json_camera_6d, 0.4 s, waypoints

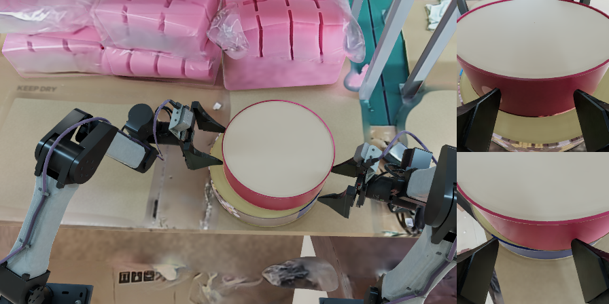R 242 76 942, -88 -24 40, 43 -74 52, 87. L -20 -18 985, 99 9 -13, -14 88 -46, 87. Camera 987, -3 -47 -88
{"right": {"position": [0.242, 0.076, 0.942], "rotation": [-0.174, -0.635, -0.753, 0.433, -0.736, 0.520], "gripper": 0.087}, "left": {"position": [-0.020, -0.018, 0.985], "rotation": [-0.077, -0.469, -0.880, -0.138, 0.879, -0.457], "gripper": 0.087}}

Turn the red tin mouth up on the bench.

{"right": {"position": [0.225, 0.048, 0.910], "rotation": [-0.133, -0.536, -0.834, 0.369, -0.808, 0.460], "gripper": 0.087}, "left": {"position": [-0.005, -0.010, 0.960], "rotation": [-0.085, -0.465, -0.881, -0.203, 0.874, -0.442], "gripper": 0.087}}
